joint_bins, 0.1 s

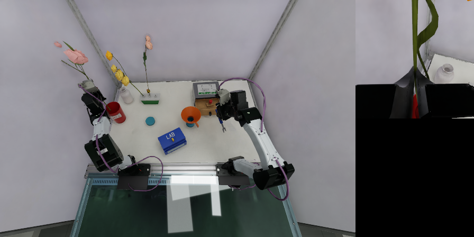R joints 13 64 68 -51 -12 -13, 271 -212 237, 60 36 -71, -51 86 0, 16. L joints 29 79 53 26 3 2, 409 521 299, 90 43 0, 43 -90 -3, 3. Camera -170 0 962, 50 3 -87, 0 -100 -3

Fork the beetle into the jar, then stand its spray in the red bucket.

128 128 128 128 128 128 0 128 130 119 139 128 128 0
